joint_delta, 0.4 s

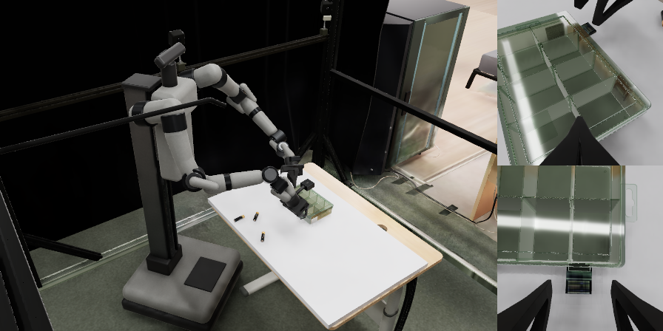R joints -18 11 -29 -90 -20 52 -48, 545 -17 63, 29 44 -85, 84 -54 1, 50. L joints -19 51 -43 -84 30 -10 -36, 476 148 60, 40 -78 -49, -89 -46 0, 0. Camera 839 -1451 1282, -28 78 -56, 94 34 0

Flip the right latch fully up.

R702559653457608150532458 L498502496497499509503500
